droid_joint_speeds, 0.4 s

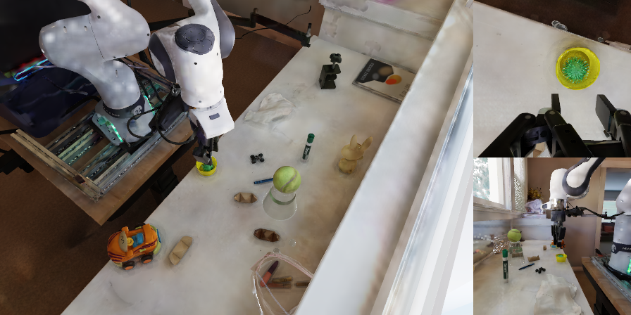R joints -34 -26 37 -165 25 142 -36, 345 -12 97, 2 0 -100, -29 96 -1, 44. Camera 665 -355 745, -33 47 -82, 82 57 0

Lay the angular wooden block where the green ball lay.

[-0.24, 0.51, 0.13, 0.37, -0.40, 0.13, 0.03, 0.50]
